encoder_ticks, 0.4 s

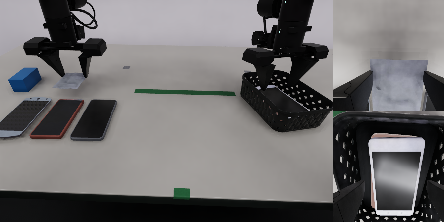R joints 10 126 84 -58 1 -4, 353 -259 60, -14 -4 -99, 27 -96 0, 79. L joints -9 123 87 -49 1 -7, 402 272 55, 1 0 -100, -1 -100 0, 62. Camera -100 10 302, 81 1 -59, 2 -100 1
2159,3486,3006,1391,2057,1998,79,1949,3450,3036,1488,2061,1966,62

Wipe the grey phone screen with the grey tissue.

2159,3486,3006,1391,2057,1998,80,1873,3340,2863,1569,2049,1890,58
